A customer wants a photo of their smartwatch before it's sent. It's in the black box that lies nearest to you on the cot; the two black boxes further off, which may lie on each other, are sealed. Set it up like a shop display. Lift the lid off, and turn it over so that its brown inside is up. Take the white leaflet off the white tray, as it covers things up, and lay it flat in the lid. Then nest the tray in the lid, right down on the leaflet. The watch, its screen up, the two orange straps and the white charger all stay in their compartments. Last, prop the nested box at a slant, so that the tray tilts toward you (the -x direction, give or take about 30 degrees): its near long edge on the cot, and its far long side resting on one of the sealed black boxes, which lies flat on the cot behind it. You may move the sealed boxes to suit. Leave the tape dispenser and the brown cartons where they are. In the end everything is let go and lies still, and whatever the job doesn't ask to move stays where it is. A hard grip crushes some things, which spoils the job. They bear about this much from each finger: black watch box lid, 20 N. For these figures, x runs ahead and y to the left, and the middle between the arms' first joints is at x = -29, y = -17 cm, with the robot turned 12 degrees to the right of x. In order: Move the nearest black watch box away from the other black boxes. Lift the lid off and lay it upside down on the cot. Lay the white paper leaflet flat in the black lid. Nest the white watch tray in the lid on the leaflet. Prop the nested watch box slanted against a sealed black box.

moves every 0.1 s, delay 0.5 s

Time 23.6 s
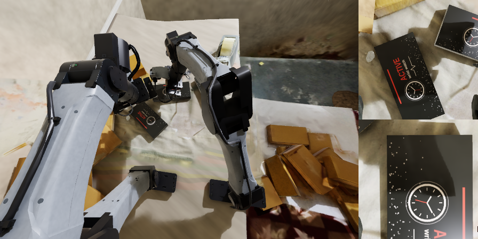C568 R475625339457590499494498600098 L452599310484591539591498542098

R523477482493508509500 L490526499499486502500
R519481483494507508500 L492522499499488502500
R515483485495506506500 L493517499499490502500
R512484486496505505500 L494515499500493502500
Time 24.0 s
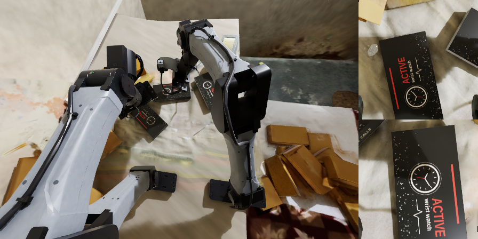C568 R484617339451587497503505600098 L449606310477591535583499556098

R511485487496504504500 L495513499500495502500
R510486487497503504500 L496512499499496502500
R510487488497503503500 L496511500499497502500
R510487488498503503500 L496512500499497502500
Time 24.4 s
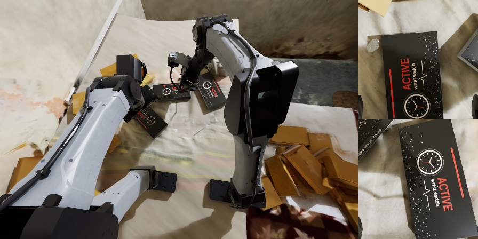C568 R491613337444583496511512599098 L447614310473591531575499566098

R510487489498503503500 L496512499499498502500
R509488489498503503500 L496510499499498502500
R506489490499502502500 L496507498499498502500
R504490490 L496504499
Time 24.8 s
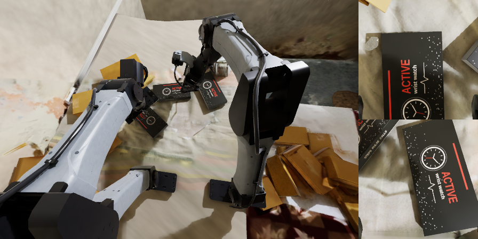C568 R494611335441580495514516598098 L447618311472591531573499569098

R503490491 L496503499
R503490491 L496503499
R503490491 L496503499
R503491494 L497502499
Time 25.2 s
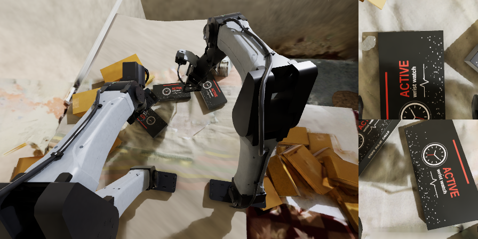C568 R496610334439579495516519597098 L447620311472591530573499569098

R502495497 L498501499
R501500498
R500503499
R500503499
